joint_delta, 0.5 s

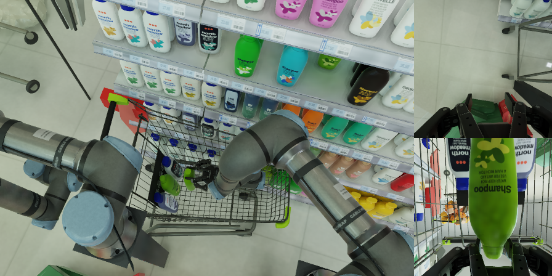R joints -40 -187 -78 -107 -138 -9, 340 206 -413, -16 98 -13, -99 -16 0, 43. L joints 0 -177 -116 23 88 81, 140 684 -441, 3 1 -100, 16 -99 0, 62. Camera -52 2 1022, 37 11 -92, 29 -96 0

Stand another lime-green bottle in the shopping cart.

R532427598460499490460
